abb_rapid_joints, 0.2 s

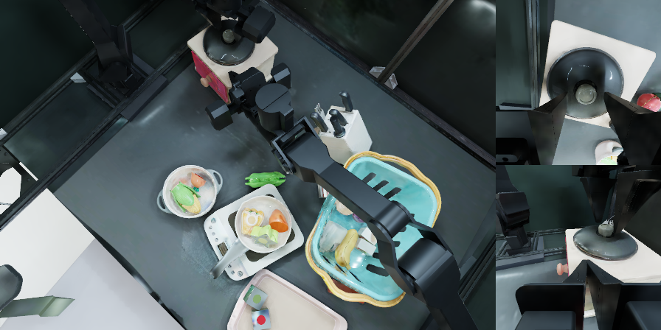R joints -8 154 123 14 7 1, 143 244 123, 28 92 -27, 96 -28 2, 0. L joints 49 88 72 -74 0 -46, 204 309 153, 0 0 -100, 14 -99 0, 45. Camera -103 -4 735, 19 15 -97, 66 -75 1
T_ROB_R: MoveAbsJ [-8.0,153.6,123.4,14.3,6.6,0.6], vmax, fine, tool0;
T_ROB_R: g_MoveTo 0.0;
T_ROB_L: MoveAbsJ [49.5,87.7,71.7,-74.1,0.4,-46.0], vmax, fine, tool0;
T_ROB_L: g_MoveTo 45.2;

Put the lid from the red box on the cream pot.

T_ROB_R: MoveAbsJ [-8.1,154.8,124.5,14.4,6.4,0.4], vmax, fine, tool0;
T_ROB_L: MoveAbsJ [49.5,87.8,70.1,-72.3,0.5,-46.3], vmax, fine, tool0;
T_ROB_L: g_MoveTo 0.5;
